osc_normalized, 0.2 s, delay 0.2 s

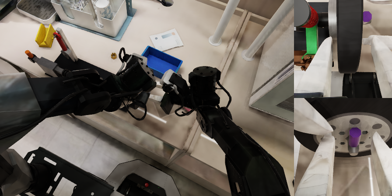R 395 126 118, 2 91 -42, 100 -2 1, 36. L 364 155 146, 53 1 -85, 2 -100 0, 42. Camera 145 13 695, 35 17 -92, 44 -90 0

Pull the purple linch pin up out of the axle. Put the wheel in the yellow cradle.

[0.001, -0.003, 0.003, 0.004, -0.003, 0.001, 1.00, -0.002, -0.002, 0.002, -0.005, -0.001, 0.005, 1.00]
